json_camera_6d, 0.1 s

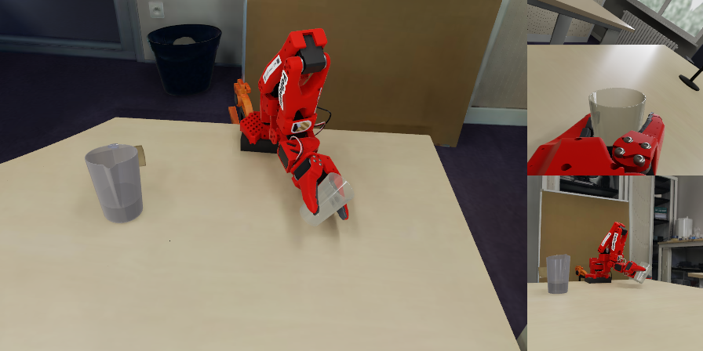R 95 49 632, 36 75 -55, -74 -12 -66, 47. Camera 483, 3 -78 -63
{"arm": {"position": [0.095, 0.049, 0.632], "rotation": [0.561, -0.647, -0.516, -0.743, -0.120, -0.658], "gripper": 0.047}}

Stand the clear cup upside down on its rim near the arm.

{"arm": {"position": [0.094, 0.046, 0.630], "rotation": [0.805, -0.542, -0.243, -0.478, -0.349, -0.806], "gripper": 0.022}}
